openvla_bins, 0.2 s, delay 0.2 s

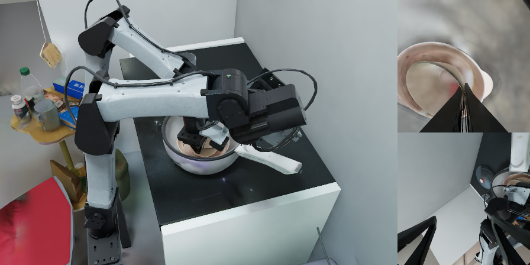R 126 -79 787, 25 -39 89, -58 67 46, 98. L 0 49 1066, 11 73 67, -44 65 -63, 5. Camera 852, 1 -71 -70

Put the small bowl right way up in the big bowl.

128 128 128 128 128 128 255 128 128 128 128 128 128 50
